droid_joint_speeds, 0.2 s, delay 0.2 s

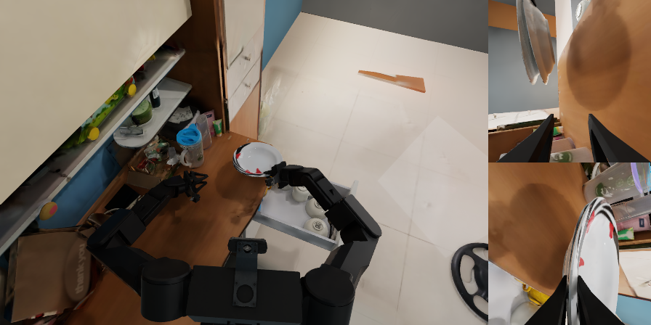R joints -54 30 54 -81 13 49 -6, 542 -57 130, 37 74 -56, 65 23 72, 10. L joints 39 -49 -55 80 -31 -11 30, 519 212 92, 52 -79 -34, -33 18 -93, 37. Camera -141 -5 1199, 57 4 -82, 7 -100 0

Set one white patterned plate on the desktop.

[0.16, -0.09, 0.13, 0.12, 0.42, -0.45, -0.26, 1.00, 0.09, 0.04, -0.07, -0.14, -0.15, 0.09, 0.23, 0.67]
